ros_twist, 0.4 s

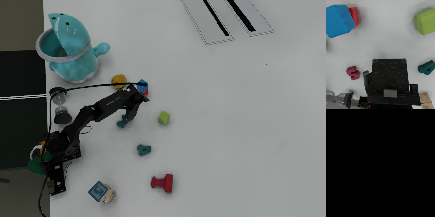R 155 50 36, -29 -8 -95, 32 -95 -2, 36. Camera 148 -200 523, 21 43 -88, 94 -34 6

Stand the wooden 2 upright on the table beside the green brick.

twist: {linear: {x: -0.002, y: 0.006, z: -0.013}, angular: {x: 0.00, y: 0.00, z: 0.03}}
gripper: {position: 0.036}
